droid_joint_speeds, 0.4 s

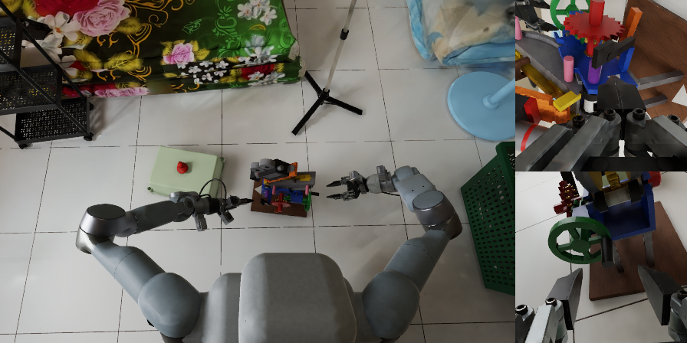R joints 1 49 -104 39 94 36 -74, 431 -242 170, -3 88 -48, 96 -11 -26, 51. L joints 3 -40 93 -79 45 -15 -36, 390 72 177, 21 -88 -42, -10 41 -91, 0. Camera 59 51 1515, 32 0 -95, 0 -100 0

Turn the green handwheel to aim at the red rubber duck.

[-0.04, -0.01, 0.14, 0.04, -0.14, -0.04, 0.07, 0.50, -0.01, 0.01, 0.00, -0.01, 0.00, 0.00, 0.00, 1.00]
